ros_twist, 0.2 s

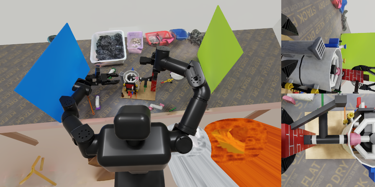R 534 -151 194, 2 7 -100, 99 -14 0, 48. L 595 144 97, 22 -94 -25, -97 -23 1, 50. Camera -167 -34 1178, 49 0 -87, -3 -100 -1

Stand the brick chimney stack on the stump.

right_twist: {linear: {x: 0.000, y: 0.000, z: 0.000}, angular: {x: 0.00, y: 0.00, z: 0.00}}
right_gripper: {position: 0.063}
left_twist: {linear: {x: 0.000, y: 0.000, z: 0.000}, angular: {x: 0.00, y: 0.00, z: 0.00}}
left_gripper: {position: 0.050}
